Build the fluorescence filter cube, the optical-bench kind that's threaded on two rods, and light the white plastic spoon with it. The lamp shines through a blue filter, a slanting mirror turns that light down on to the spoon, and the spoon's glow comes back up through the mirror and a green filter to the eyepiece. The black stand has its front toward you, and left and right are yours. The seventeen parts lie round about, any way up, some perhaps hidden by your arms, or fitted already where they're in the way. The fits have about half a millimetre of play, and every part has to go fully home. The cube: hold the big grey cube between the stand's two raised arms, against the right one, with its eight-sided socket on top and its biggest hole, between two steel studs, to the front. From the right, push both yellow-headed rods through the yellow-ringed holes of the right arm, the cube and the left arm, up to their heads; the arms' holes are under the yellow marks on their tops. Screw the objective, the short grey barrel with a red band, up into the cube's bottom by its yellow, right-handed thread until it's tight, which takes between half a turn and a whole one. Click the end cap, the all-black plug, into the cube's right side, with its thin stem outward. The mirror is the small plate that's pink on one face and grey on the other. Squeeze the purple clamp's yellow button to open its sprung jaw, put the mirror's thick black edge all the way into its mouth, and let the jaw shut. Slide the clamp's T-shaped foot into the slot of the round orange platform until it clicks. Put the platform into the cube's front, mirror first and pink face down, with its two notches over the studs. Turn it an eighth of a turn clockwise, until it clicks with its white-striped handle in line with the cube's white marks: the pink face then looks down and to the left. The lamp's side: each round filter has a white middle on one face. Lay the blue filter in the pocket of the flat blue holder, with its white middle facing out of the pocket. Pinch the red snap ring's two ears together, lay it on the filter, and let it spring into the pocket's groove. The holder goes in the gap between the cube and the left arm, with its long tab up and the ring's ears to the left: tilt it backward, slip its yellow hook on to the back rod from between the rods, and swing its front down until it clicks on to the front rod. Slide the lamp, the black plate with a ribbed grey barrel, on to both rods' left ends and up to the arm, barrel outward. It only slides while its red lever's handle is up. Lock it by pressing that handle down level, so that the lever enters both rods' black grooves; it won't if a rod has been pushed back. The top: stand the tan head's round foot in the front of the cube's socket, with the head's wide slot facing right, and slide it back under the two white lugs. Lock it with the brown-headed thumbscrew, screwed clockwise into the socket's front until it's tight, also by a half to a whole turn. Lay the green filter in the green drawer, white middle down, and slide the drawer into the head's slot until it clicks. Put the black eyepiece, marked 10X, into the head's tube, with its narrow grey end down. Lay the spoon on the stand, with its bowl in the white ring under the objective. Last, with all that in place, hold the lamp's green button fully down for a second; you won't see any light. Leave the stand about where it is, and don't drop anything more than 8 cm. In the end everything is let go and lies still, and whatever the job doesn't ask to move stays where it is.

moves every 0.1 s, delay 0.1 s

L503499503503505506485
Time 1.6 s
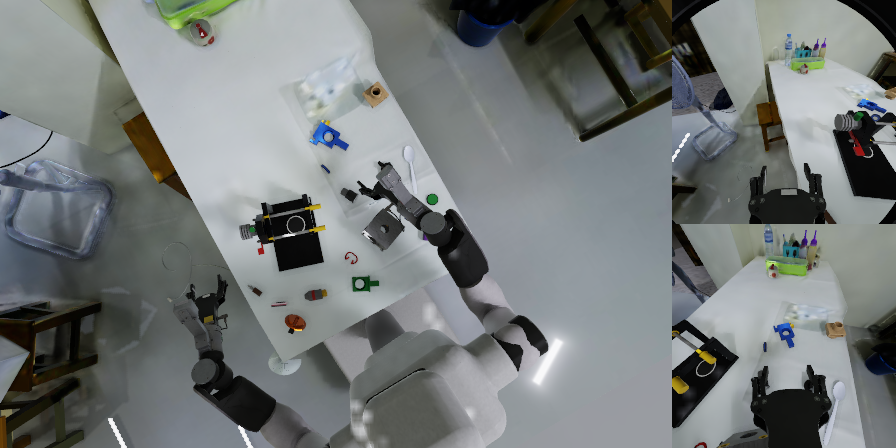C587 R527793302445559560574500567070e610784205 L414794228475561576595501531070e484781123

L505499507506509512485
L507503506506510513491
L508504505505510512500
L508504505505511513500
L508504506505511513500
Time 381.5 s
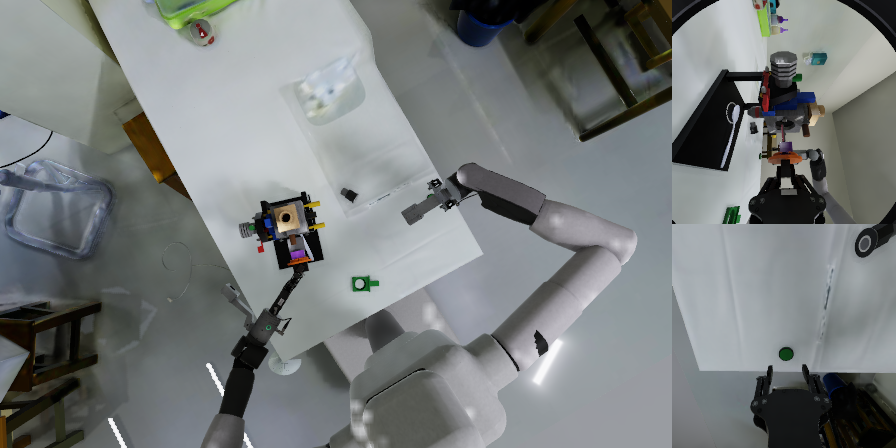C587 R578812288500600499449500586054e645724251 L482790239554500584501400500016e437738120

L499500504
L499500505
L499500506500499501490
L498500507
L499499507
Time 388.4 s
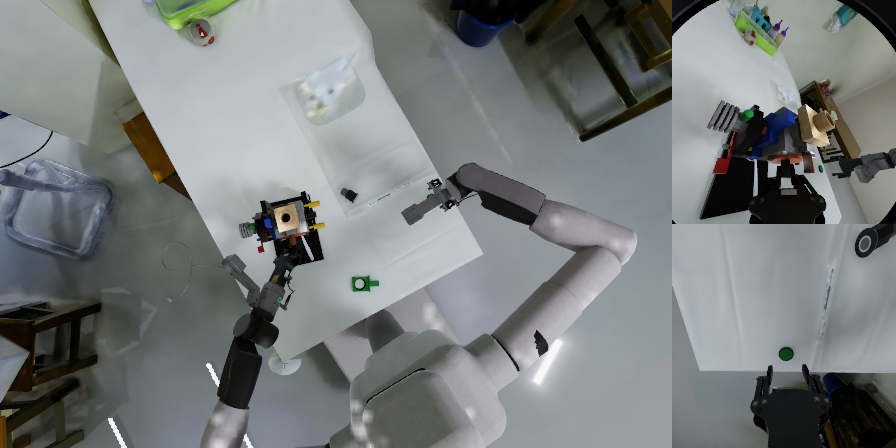C587 R578812287500600499449500586054e645724251 L477791256532550580570430516016e437743126

hold
hold
hold
hold
L500500500500500500514
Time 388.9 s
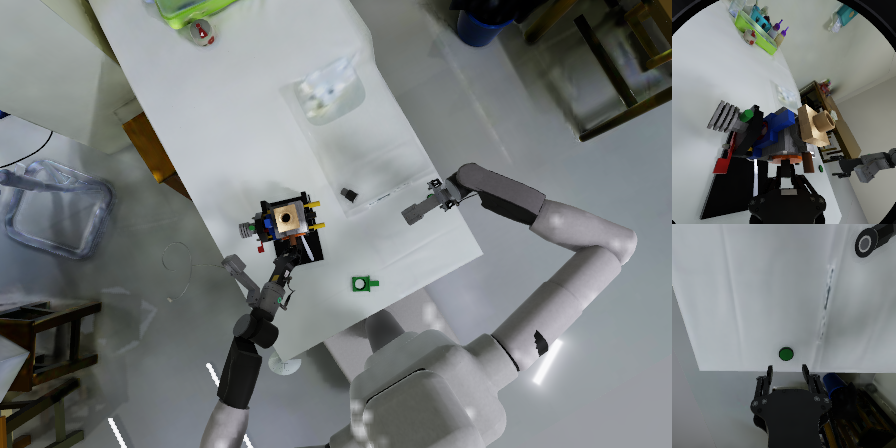C587 R578812287500600499449500586054e645724251 L477791256532551580570431515016e437743126

L500500500500500500512
L500500500500500500509
hold
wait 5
R500512500501499500500 L502499485
R500523500 L504499470
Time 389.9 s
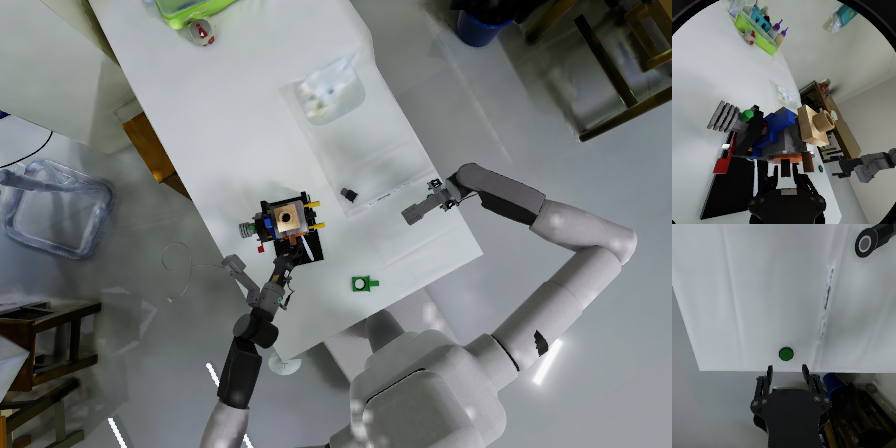C587 R577813288500600500449500586054e645724251 L477790255532550580570430515026e437742125

R501529497499499499500 L504501464499501501500
R502520497 L503502475
R501513498 L493498487498502502500
R501510499 L486495493497503503500
R501509499 L481492496498503504500
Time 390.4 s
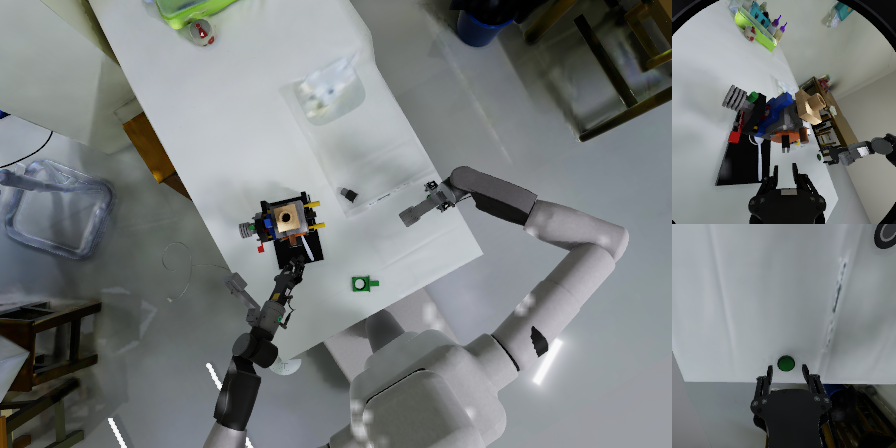C587 R577822288500600500448500585054e643727252 L477790244534552578572432515026e436734116

R502508499 L484493497499502503500
R502507500 L487495498499501502500
R502506499 L490497498499501502500
R501505499 L492497499499501502500
R501504500 L492497499
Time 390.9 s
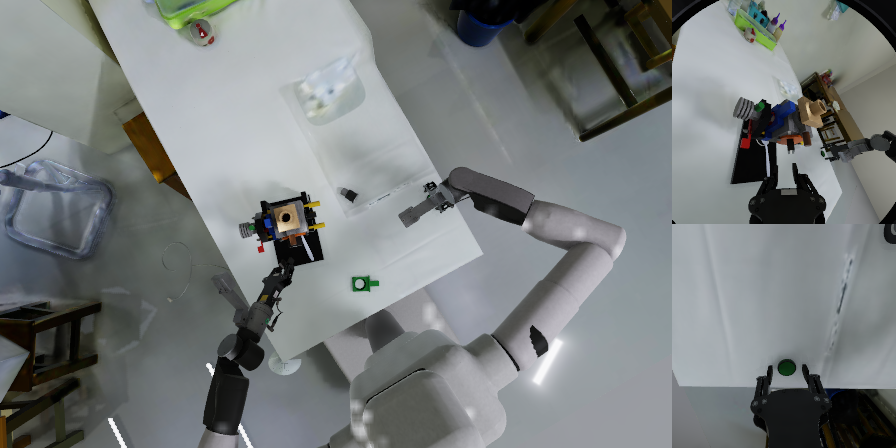C587 R577825287500600500448500585054e643728252 L471787242534556576575435513026e436730115

R501504500 L492497499499501501500
R501505500e498496503 L492498498
R502504499e498496503 L494497499499501501500
R501500502501500499460 L497499499
R501500502500500500460 L498499501
